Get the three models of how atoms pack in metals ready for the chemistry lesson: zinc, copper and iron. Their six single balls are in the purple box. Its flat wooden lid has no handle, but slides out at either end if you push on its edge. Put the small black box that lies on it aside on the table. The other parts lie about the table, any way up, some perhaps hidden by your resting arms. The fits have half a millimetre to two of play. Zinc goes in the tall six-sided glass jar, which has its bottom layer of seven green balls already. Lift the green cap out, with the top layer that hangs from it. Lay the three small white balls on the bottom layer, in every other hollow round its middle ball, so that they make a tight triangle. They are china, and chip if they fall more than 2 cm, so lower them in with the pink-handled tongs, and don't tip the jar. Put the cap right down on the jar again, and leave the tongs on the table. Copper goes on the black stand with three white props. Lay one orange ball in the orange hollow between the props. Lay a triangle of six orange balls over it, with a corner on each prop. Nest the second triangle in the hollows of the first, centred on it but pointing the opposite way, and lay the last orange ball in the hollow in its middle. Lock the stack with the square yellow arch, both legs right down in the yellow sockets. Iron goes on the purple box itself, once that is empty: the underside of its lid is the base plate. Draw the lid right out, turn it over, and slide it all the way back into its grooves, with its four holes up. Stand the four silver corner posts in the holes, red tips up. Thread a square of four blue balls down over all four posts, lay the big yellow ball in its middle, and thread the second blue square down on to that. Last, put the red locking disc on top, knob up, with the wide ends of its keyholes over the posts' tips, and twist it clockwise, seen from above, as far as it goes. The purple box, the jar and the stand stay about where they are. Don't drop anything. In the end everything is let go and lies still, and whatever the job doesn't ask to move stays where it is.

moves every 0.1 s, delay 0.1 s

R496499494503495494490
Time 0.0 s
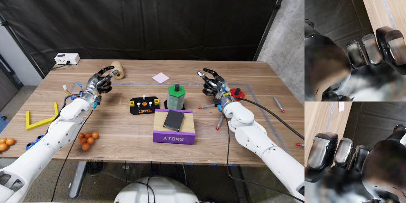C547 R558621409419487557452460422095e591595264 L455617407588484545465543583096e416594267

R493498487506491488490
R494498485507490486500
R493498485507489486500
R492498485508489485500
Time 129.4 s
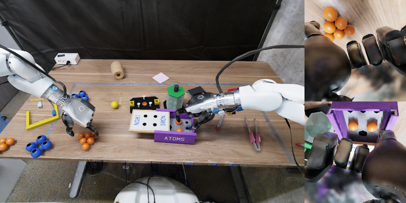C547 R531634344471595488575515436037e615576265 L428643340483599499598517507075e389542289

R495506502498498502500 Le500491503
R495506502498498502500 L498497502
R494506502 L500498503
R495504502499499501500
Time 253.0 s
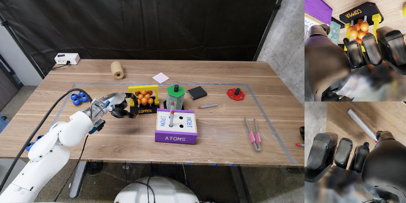C547 R658651331516599496481499402025e629551223 L481630360564575516492486599038e415597233

R505502501
hold
hold
hold
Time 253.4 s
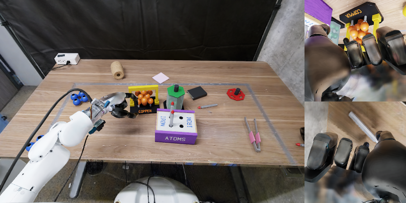C547 R659651331516599496481500402025e629552223 L481630360564575516492486599038e415597233

hold
R500502502
R500505502
R500506501
R501507501
R501507502500501500500
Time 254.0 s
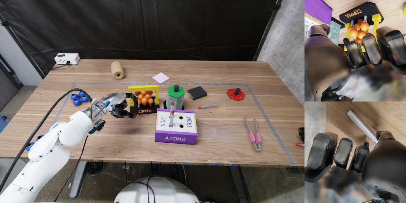C547 R658653332517599497481500402025e629552224 L481630360564575516492486599038e415597233

R502507501
R501505500
R501504500
R501504500
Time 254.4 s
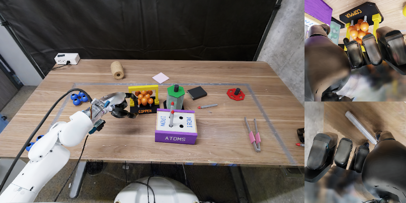C547 R658655332517599496480500402025e629553226 L481630360564575516492486599038e415597233

R501504500
R500500500
R500500500
hold
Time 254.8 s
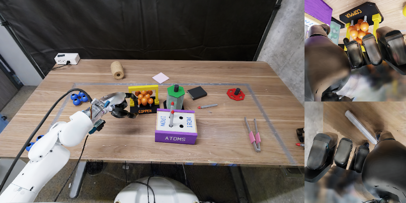C547 R658656332517599497480500402025e629553226 L481630360564575516492486599038e415597233

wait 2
R501501499500500500493
R502501498500501500493
R502501498500501500490
R501501499500500500494
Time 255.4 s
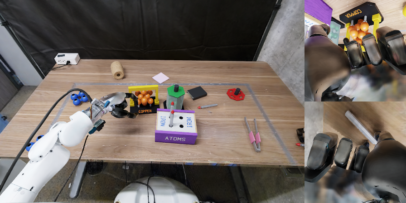C547 R659656332517599497480500402016e629553226 L481630360564575516492486599038e415597233

R500502499500500500493
R500502499
R500502499500500500491
R500502499500500500494
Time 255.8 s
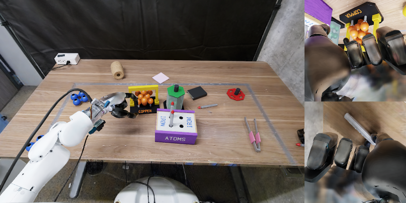C547 R659656332517599497480500402008e629553226 L481630360564575516492486599038e415597233

R500501499500500500494
R500501499500500500494
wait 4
R500491499
R500480499
R491464503502500504494
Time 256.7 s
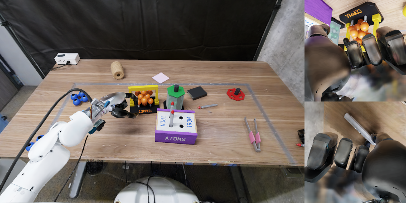C547 R659654331517599496479499402008e629552224 L481630360564575516492486599038e415597233

R482454506503501509494
R470453509505501514494
R462456511506501516494
R455462511506501517494
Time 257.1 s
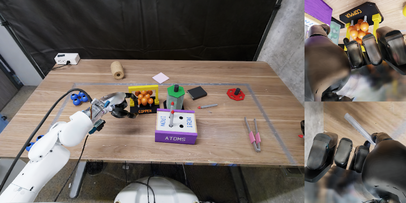C547 R645636334495600502477500403008e628551218 L481630360564575516492486599038e415597233

R453464511506501517494
R459471509505501514494
R466476509504500511494
R468480508504500511494
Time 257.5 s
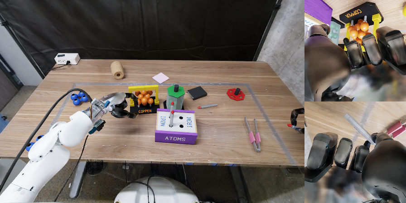C547 R630627337477597507476501403008e627553214 L481630360564575516492486599038e415597233

R479485506503500507494e496508496
R478487506503501507494
R471485508503501510494
R464483508504500511494
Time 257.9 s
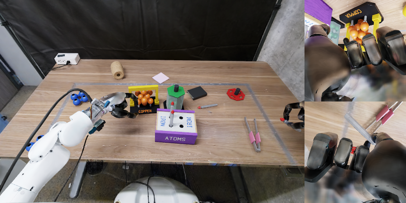C547 R620621339465593511474502403008e625555213 L481630360564575516492486599038e415597233

R477488505503500507494
R477490505503501507494
R471488507503501510494
R463486507503500511494
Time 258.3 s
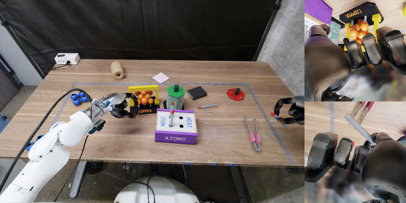C547 R608617341452587515473502404008e624558211 L481630360564575516492486599038e415597233

R475490505502500507494
R475490505503500508494
R470489507504501510494
R463489508504501511494
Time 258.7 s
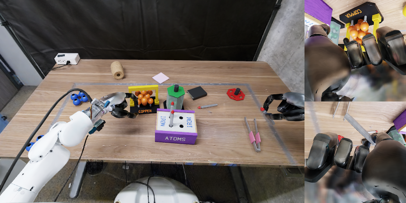C547 R599613343444580519472502404008e622560211 L481630360564575516492486599038e415597233

R473492505502500508494
R473493505502500508495
R469492507503501510495
R461491507504500511495
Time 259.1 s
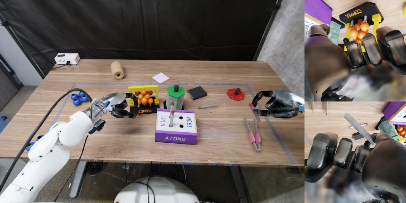C547 R587611346434572522470502405008e621564211 L481630360564575516492486599038e415597233

R474494504503500507495
R474495504502500508495
R469494507503501511495
R461494507503500512495e488520504
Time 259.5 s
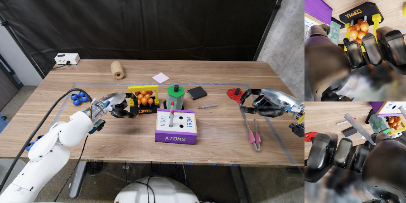C547 R576609348426562525469502405008e618568212 L481630360564575516492486599038e415597233

R472496505502500508495
R472496506503501508495
R468496508504501510495
R460498506503500512495
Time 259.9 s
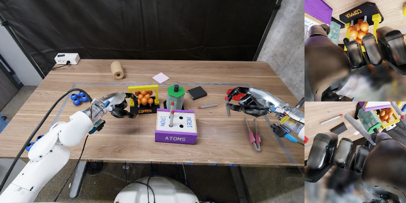C547 R562608351418550529467501405008e614575213 L481630360564575516492486599038e415597233

R472497505502500508495
R473499505502500508495
R469500507504501510495
R462502507504501512495
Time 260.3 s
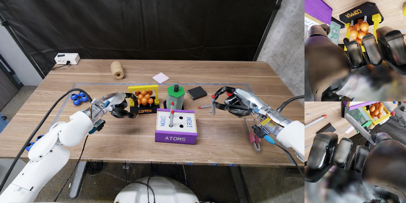C547 R552609352414540531466501406008e609580215 L481630360564575516492486599038e415597233

R473502505502500508495
R473503505502500508495
R472505507503501510495
R468507506502500510495
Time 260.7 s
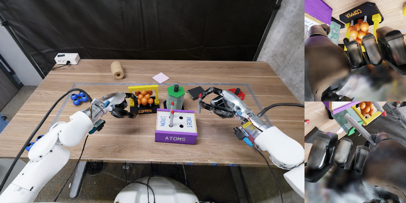C547 R541610354410527533466499406008e603587218 L481630360564575516492486599038e415597233

R474506506502500508495
R484507505502500506495
R491511503501500504495
R495512502
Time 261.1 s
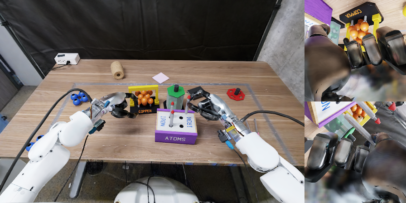C547 R533614356408519533466498406008e597592221 L481630360564575516492486599038e415597233

R496509502501501502495
R497506502
R498506502
R498506502501500501495
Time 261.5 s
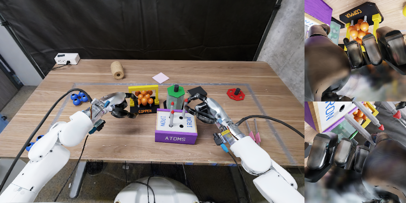C547 R532618356408517534465498406008e595594223 L481630360564575516492486599038e415597233

R498506502
R498505502
R499501502
R500499501
